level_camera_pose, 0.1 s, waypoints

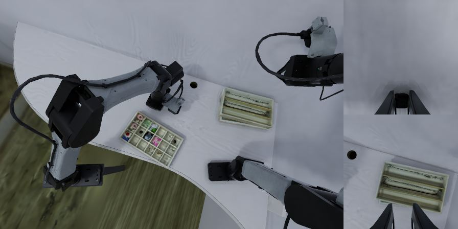R 338 355 233, 1 88 47, 100 -1 -1, 19. L -12 655 246, 0 100 0, -39 0 -92, 14. Camera 668, 7 95 29, 100 -7 0
R585589308501588547600499499019 L497664311500600500461500408014

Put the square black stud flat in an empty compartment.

R585589308501589546600499500019 L502657304499600499460499408010
